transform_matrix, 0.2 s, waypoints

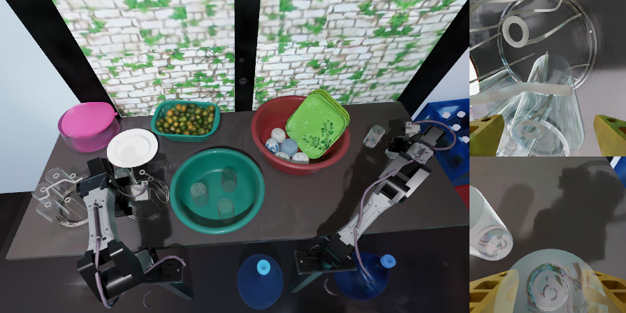R 442 -735 90, 71 -20 -68, -23 -97 4, 52. L 227 392 164, 32 5 -95, -94 -11 -32, 76. Camera -197 4 995, 57 -1 -82, -6 -100 -3
right matrix: 0.668 -0.233 0.707 0.442 -0.129 -0.972 -0.199 -0.735 0.733 0.042 -0.679 0.090; gripper: 0.052
left matrix: 0.121 -0.941 0.317 0.227 -0.993 -0.111 0.052 0.392 -0.013 -0.321 -0.947 0.164; gripper: 0.076

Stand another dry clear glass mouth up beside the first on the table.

right matrix: 0.683 -0.239 0.690 0.438 -0.139 -0.970 -0.198 -0.730 0.717 0.039 -0.696 0.075; gripper: 0.012
left matrix: 0.139 -0.939 0.316 0.229 -0.990 -0.121 0.073 0.394 -0.031 -0.323 -0.946 0.159
